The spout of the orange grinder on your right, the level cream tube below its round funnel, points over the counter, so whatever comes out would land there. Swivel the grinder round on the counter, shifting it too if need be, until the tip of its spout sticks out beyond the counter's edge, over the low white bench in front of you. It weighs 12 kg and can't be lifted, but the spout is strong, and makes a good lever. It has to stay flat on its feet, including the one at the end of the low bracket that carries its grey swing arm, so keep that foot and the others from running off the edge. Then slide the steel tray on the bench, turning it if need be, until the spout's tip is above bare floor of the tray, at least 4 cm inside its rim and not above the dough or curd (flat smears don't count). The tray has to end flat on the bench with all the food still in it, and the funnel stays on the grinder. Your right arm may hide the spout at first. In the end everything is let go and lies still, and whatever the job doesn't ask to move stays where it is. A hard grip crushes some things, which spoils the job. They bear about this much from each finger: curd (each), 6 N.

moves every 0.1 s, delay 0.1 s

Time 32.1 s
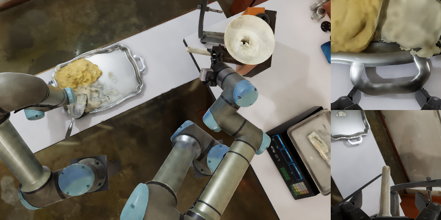C581 R551745340479572566509434575087 L357853320499600499530499405087

L510499514
L510499514500503500500
L509500513
L510500513501503500500
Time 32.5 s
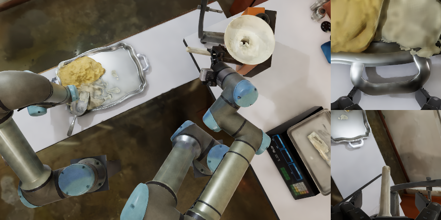C581 R551745340479572566509434575087 L361852324499600499527499404087

L511500512
L512500514500503500500
L511500514
L511500513500503500500
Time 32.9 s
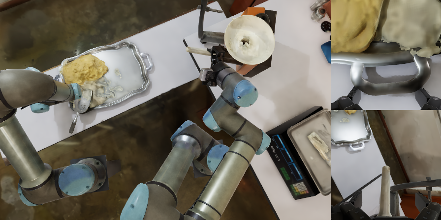C581 R551745340479572566509434575087 L364852329499600499525500403087

L510500511
L511500511500503500500
L512500512
L513500512500502500500
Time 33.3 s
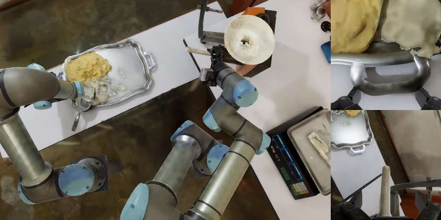C581 R551745340479572566509434575087 L368852333499600499522500402087

L512500512500502499500
L512500512
L511500511500502500500
L512500511500502500500
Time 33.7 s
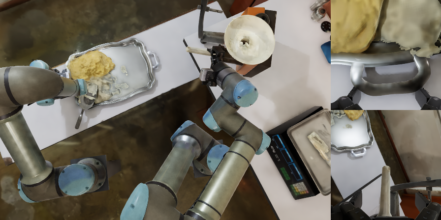C581 R551745340479572566509434575087 L372852337500600499520499402087

L512500511
L514499512500502500500
L514500511500502500500
L513500511500503500500
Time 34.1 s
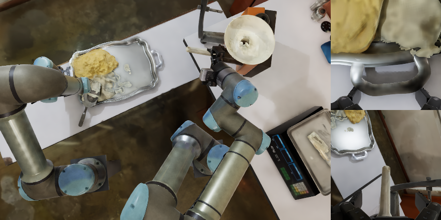C581 R551745340479572566509434575087 L377852340500600499518499402087

L511500510
L513500510
L513500509500502500500
L515500510
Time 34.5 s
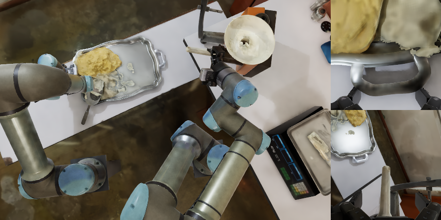C581 R551745340479572566509434575087 L381852344500600499515499401087

L514500510
L514499510500502500500
L513500509
L513500508
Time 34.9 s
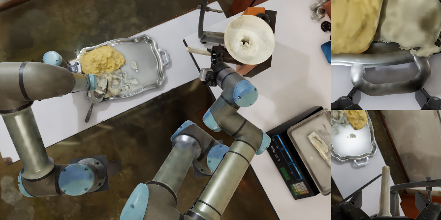C581 R551745340479572566509434575087 L386852347499600499513499401087

L514500509500501500500
L515499509
L515500509500502500500
L515500509
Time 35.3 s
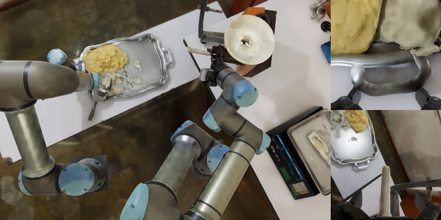C581 R551745340479572566509434575087 L390852350499600499512499401087

L513500508500502500500
L514500508
L514500508500502500500
L516500508
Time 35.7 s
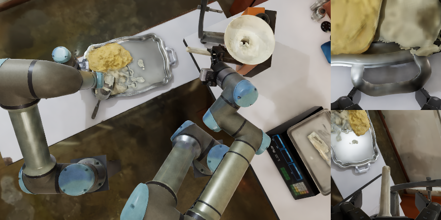C581 R551745340479572566509434575087 L395852353499600499510499400087

L516500507
L516500507500501500500
L514500507
L514500507500502500500
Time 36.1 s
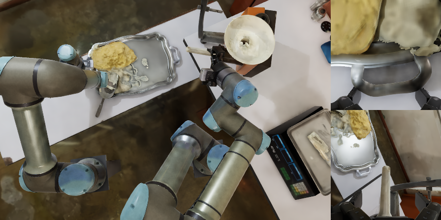C581 R551745340479572566509434575087 L400852355499600499508499400087

L515500507
L516500507
L516500507
L516500507500501499500
